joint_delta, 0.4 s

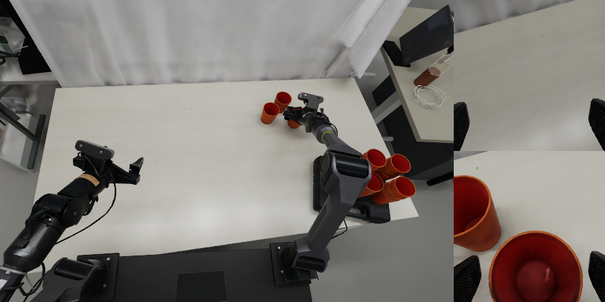R joints -17 125 -81 -2 7 2, 540 -427 76, 68 -16 -72, -23 -97 0, 89. L joints -17 56 -34 -7 18 8, 283 202 241, 77 -27 -58, -34 -94 0, 98. Camera -1 2 865, 43 -13 -90, -7 -99 11

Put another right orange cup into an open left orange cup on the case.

R498503501512496488444 L500500500500500500501
